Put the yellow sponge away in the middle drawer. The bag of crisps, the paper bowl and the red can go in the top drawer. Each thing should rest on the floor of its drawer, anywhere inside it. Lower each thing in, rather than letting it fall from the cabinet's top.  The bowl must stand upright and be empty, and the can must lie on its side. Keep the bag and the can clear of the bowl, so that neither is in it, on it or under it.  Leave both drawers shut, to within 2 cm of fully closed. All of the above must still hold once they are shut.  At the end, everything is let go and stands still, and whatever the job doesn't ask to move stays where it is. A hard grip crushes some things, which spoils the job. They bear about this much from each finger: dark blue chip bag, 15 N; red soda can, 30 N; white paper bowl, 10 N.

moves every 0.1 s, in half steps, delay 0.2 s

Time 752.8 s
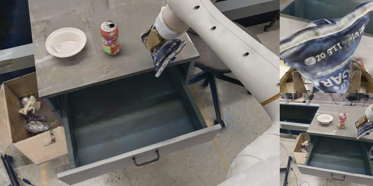C559 R517645382480593531585500553074e565599273

R462490374502496501500
R459500370
R454536386
R450566404503496499500
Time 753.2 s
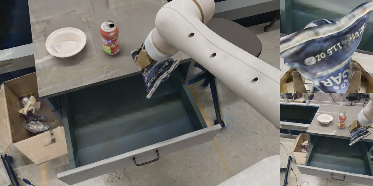C559 R509645360479593531584501554074e571594258

R454598435
R457612461
R462626477
R461632483498498499500
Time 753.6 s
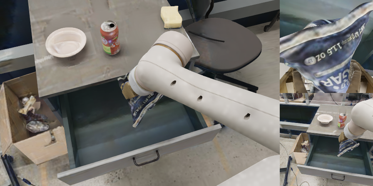C559 R498660344478592532583501555074e574592249

R471632490
R478630496
R486624502
R489622504
